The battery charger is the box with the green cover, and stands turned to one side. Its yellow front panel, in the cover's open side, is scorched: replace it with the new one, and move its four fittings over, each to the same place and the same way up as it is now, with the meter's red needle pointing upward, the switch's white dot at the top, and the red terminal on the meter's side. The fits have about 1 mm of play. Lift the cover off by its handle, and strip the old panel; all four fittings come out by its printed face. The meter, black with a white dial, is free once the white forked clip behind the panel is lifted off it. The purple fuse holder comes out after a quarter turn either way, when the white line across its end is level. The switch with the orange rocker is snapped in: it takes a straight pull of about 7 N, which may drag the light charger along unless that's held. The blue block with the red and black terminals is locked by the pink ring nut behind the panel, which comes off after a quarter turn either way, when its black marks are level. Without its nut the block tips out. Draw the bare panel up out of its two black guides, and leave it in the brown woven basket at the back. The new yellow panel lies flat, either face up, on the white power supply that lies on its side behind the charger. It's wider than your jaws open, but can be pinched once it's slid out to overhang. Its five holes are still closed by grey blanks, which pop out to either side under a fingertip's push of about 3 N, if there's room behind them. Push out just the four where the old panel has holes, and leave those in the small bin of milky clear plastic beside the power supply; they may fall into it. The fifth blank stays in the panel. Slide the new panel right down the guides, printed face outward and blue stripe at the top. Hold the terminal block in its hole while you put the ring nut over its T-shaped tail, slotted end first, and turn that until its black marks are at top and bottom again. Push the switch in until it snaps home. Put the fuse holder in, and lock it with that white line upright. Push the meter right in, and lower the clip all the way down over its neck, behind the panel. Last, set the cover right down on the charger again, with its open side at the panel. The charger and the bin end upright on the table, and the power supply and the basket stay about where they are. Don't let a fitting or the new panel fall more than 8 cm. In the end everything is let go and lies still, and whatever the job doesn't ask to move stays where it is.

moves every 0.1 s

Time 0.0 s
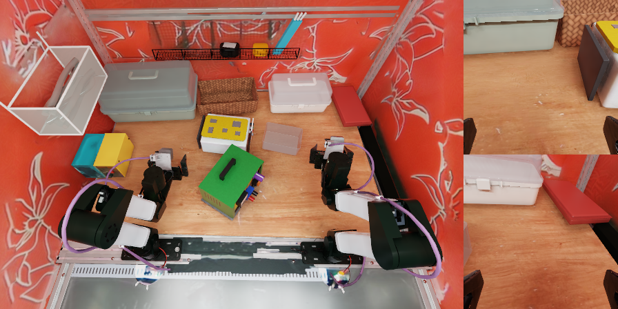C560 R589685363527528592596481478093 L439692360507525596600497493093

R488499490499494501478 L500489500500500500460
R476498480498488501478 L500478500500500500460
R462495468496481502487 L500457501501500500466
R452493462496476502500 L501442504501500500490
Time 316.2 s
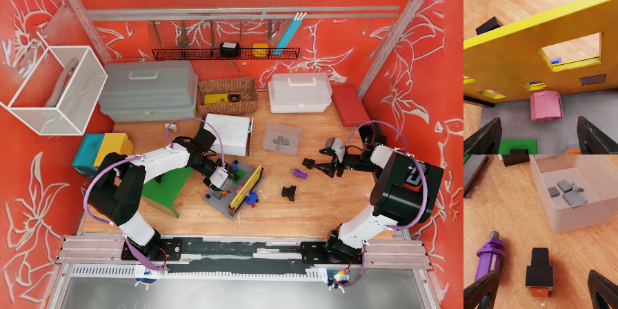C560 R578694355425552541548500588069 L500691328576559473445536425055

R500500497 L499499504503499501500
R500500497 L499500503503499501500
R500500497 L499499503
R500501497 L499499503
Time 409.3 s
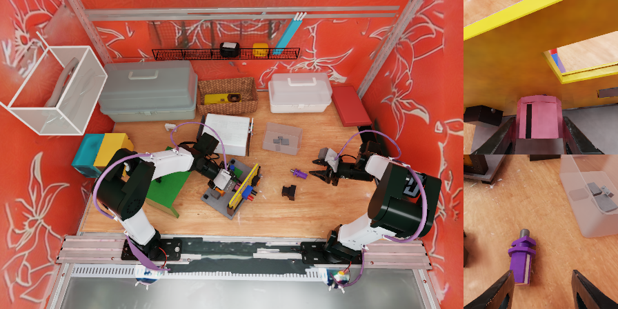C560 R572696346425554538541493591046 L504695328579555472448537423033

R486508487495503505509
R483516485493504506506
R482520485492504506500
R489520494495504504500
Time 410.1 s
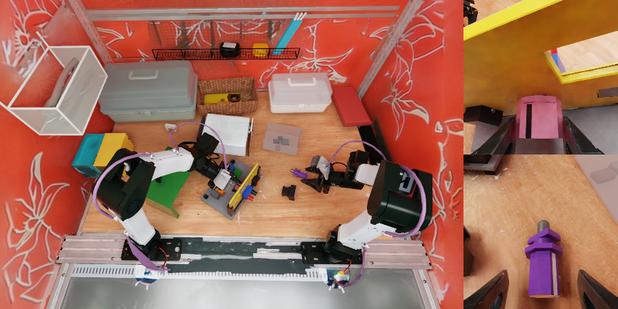C560 R566706343423553537544502590053 L504695328579555472448537423033

R498511499
R500503501500501500500
R501500501500501500500
hold
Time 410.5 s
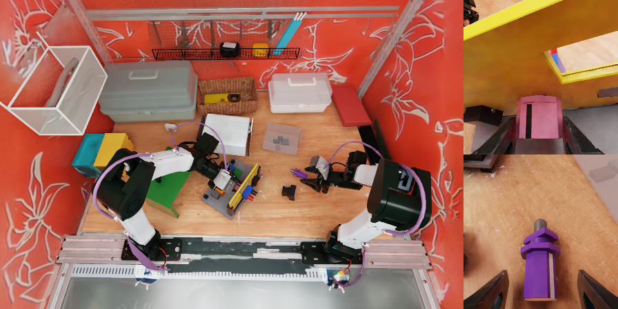C560 R566707344424553538544500590053 L504695328579555472448537423033

hold
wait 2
R500501499499500500460
R500501499500500500460
R500500499500500500461
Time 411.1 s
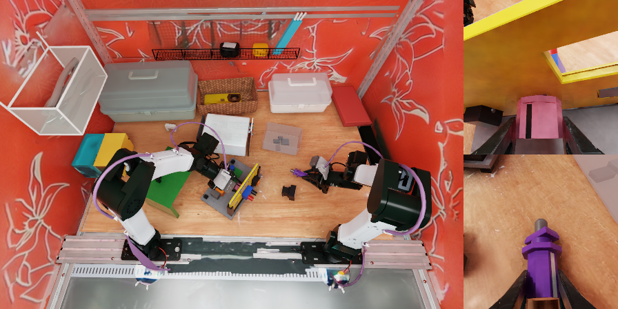C560 R566707344424553538545500590022 L504695328579555472448537423033

R500501499500500500478
R500501499500500500479
R499501499500500500479
R500487500
R500474501
R491457498497502504490
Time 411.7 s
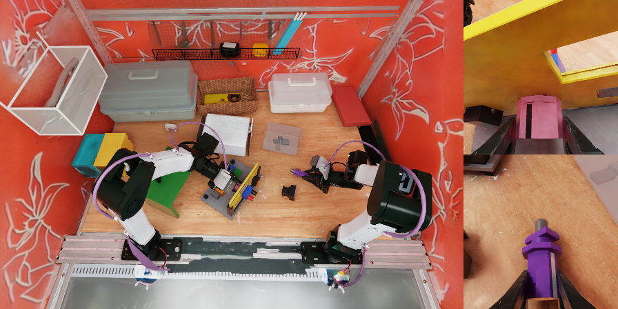C560 R566704343424553538545501589021 L504695328579555472448537423033

R481445496494503507490
R460453481483506516490
R443465468471509524490
R436476455461510530490
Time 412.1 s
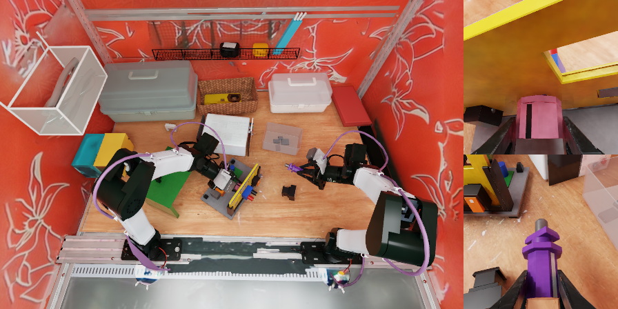C560 R555690339420549535547514587021 L504695328579555472448537423033

R436481448455511533490
R447480454457510530490
R454479460460508528490
R465486477468508521490
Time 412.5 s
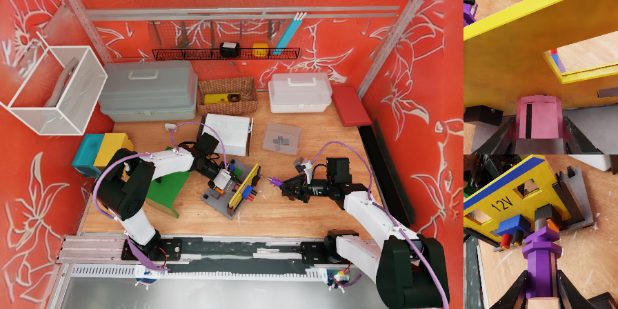C560 R538686323411540524544556570021 L504695328579555472448537423033

R472495491474507514490
R476494508485505509490
R478492519494505506490
R486493519500505503490
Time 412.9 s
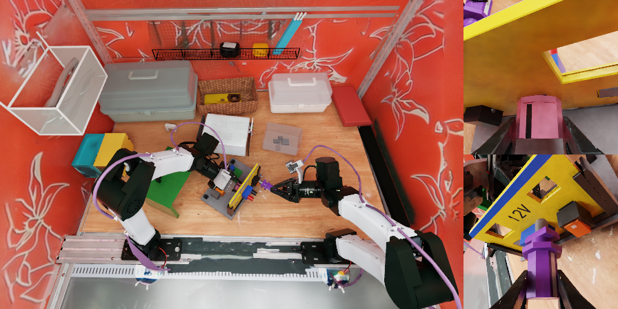C560 R530686322408536518540573556021 L504695328579555472447537423033

R493492517503504502490
R498493512505503502490
R500495507504502501490
R500496505504501501490
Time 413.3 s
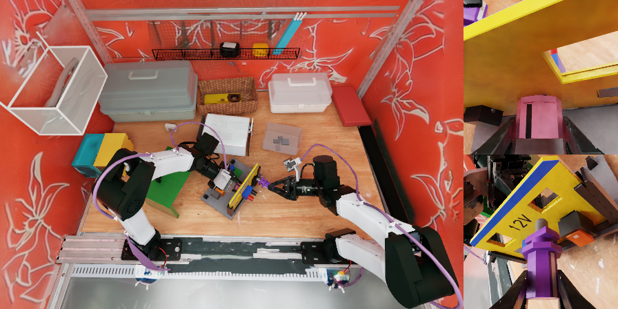C560 R529685323408535519539574555021 L504695328579555472447537423033

R500497505504501501490
R500497505504501501490
R500497504504501501490
R500497504504501500490
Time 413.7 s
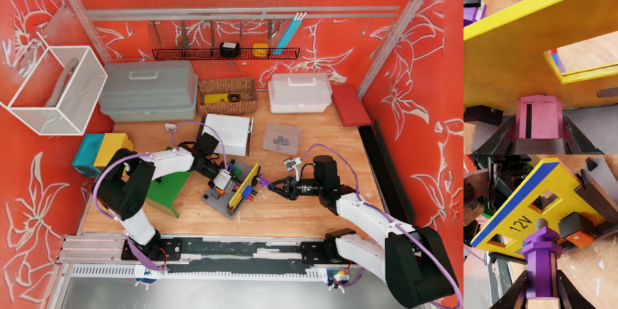C560 R529685323408535519539574555021 L504695328579555472447537423033

R500498504504501500490
R500498504504500500490
R501498504504501500490
R501498504504501500490
R500498504504501500490
R500498504504500500490
R500498504504500500490
R500498504504501500490
R499497506505501500490
R498497508506501500490
R497497511507501500490
R497498513507501501490
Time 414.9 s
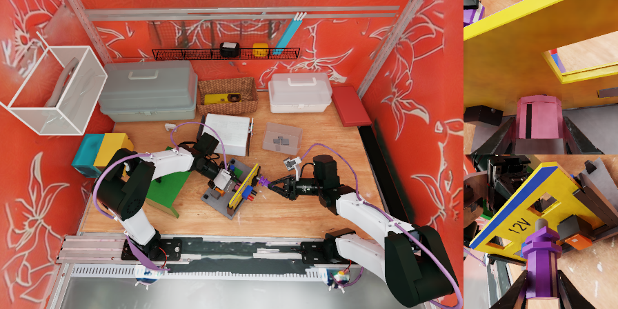C560 R529685324408534520540573555021 L504695328579555472447537423033

R496497512507501501490
R495495512507501501490
R496494509507501501490
R498495508506501501490
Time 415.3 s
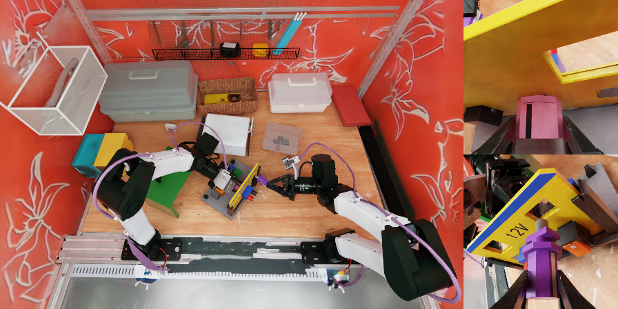C560 R528685326408534521539573557021 L504695328579555472447537423033

R499496508505501501490
R499497507505501500490
R499497506504501500490
R499496506505501500490
